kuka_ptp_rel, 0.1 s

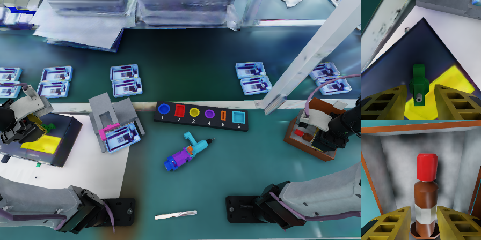R joints -46 99 60 -51 1 -103, 197 -440 36, -1 -1 -100, 84 -54 -1, 29. L joints 46 96 69 -65 15 99, 228 408 97, 17 -20 -96, -79 -61 -1, 31. Camera 22 2 590, 41 -1 -91, -2 -100 0

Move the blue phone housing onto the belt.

R: PTP_REL {A1 -0.02, A2 -1.24, A3 2.52, A4 -3.26, A5 0.00, A6 0.31}
L: PTP_REL {A1 -1.21, A2 -0.26, A3 2.67, A4 -2.22, A5 -0.20, A6 -2.50}
L: GRIP(31.9)
